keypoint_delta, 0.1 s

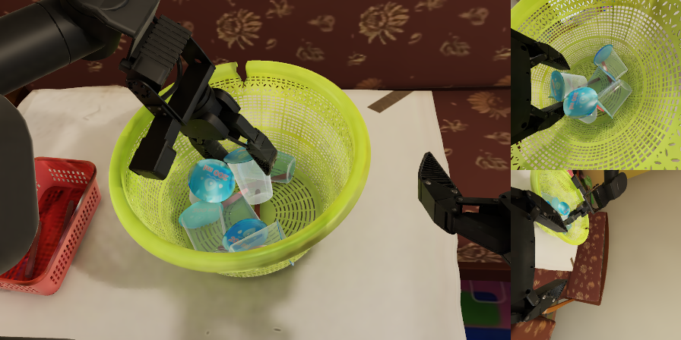R 176 413 351, -16 28 95, 99 -1 17, 108. L -86 625 514, 33 94 3, -85 28 44, 80. Camera 698, -9 77 63, 99 12 0

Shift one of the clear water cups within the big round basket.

L499501500504499497497501502
